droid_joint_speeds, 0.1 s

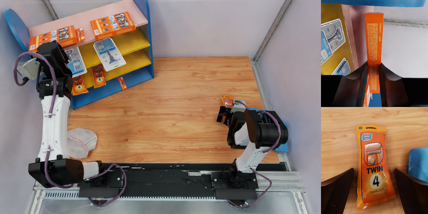R joints -4 101 12 68 5 2, 344 -340 18, 91 -14 -38, -15 -99 0, 90. L joints 9 74 86 -22 -30 -95, 400 422 456, 76 63 -15, 12 9 99, 20. Camera -159 2 961, 50 3 -86, 1 -100 -3

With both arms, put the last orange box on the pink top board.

[0.00, 0.10, 0.00, 0.10, 0.00, -0.01, 0.00, 0.00, -0.05, -0.38, 0.39, -0.01, 0.03, 1.00]
